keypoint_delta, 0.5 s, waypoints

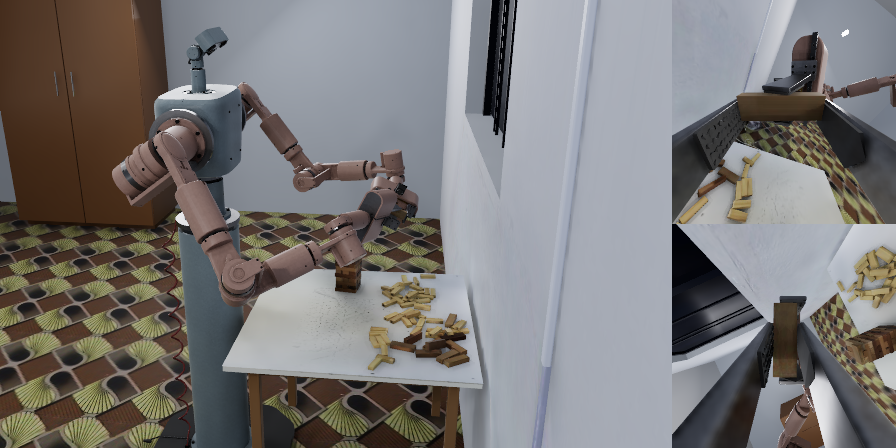R 158 589 1710, 49 19 85, -43 90 4, 21. L 157 595 1728, -11 0 -99, -90 -43 10, 69. Camera 946, 0 34 94, 100 0 0

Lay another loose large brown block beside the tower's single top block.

R498498498516469499486531501 L500498502508504500492497502
